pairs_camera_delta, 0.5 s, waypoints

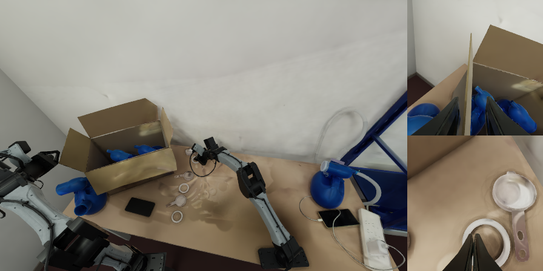R -52 156 1026, -69 29 66, 36 -65 67, 4. L -602 79 612, -19 -40 90, 83 -55 -7, 30. Camera 880, -3 -69 -72

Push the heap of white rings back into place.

R: position x=-1 y=+16 z=+9 rotation rx=+1.1 ry=+0.2 rz=-1.2 grip=-1 | L: position x=+0 y=+0 z=+0 rotation rx=+0.0 ry=+0.1 rz=+0.0 grip=+1
